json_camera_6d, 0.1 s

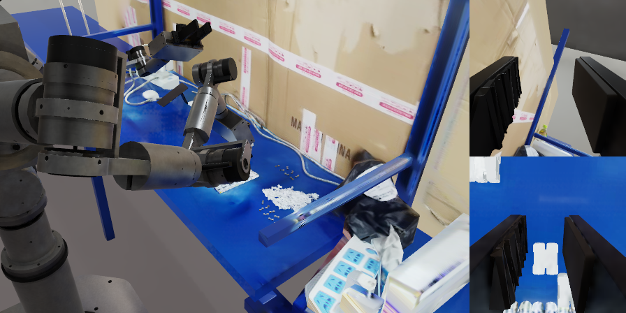R 23 -9 1162, 35 61 71, 59 45 -67, 26. L -96 -366 1172, 68 -29 -68, -69 8 -72, 37. Camera 647, 0 -84 -55
{"right": {"position": [0.023, -0.009, 1.162], "rotation": [0.727, -0.656, 0.204, 0.591, 0.446, -0.672], "gripper": 0.026}, "left": {"position": [-0.096, -0.366, 1.172], "rotation": [-0.260, -0.954, 0.148, -0.688, 0.075, -0.722], "gripper": 0.037}}

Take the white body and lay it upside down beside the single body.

{"right": {"position": [0.023, -0.009, 1.162], "rotation": [0.727, -0.656, 0.204, 0.591, 0.446, -0.671], "gripper": 0.024}, "left": {"position": [-0.095, -0.365, 1.174], "rotation": [-0.257, -0.955, 0.147, -0.683, 0.072, -0.727], "gripper": 0.038}}
